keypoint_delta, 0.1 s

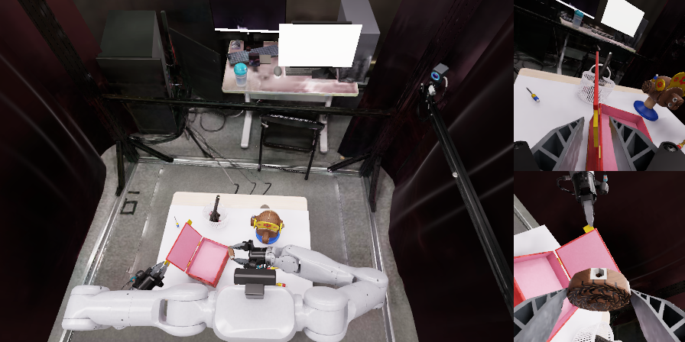R -111 1221 366, -96 23 17, -9 -82 57, 57. L -415 1281 334, 46 31 83, 86 -38 -34, 24. Camera 1518, -1 84 54, 100 1 0

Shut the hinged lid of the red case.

R500500500496466524504533476 L515497494482511507503496498
